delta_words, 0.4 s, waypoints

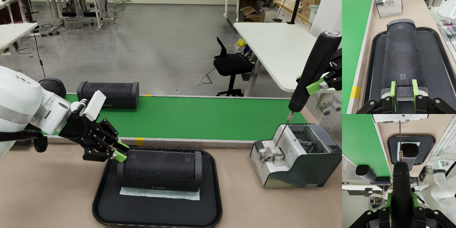R 313 258 445, -77 64 1, -1 0 -100, 37. L -130 461 418, 78 63 -5, -7 0 -100, 30. Camera 576, 1 62 79, 100 -1 0

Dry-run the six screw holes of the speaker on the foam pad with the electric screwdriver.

R right 4 down 10 away 1 tipaway 0 close 37 L left 1 down 7 tipleft 1 open 1
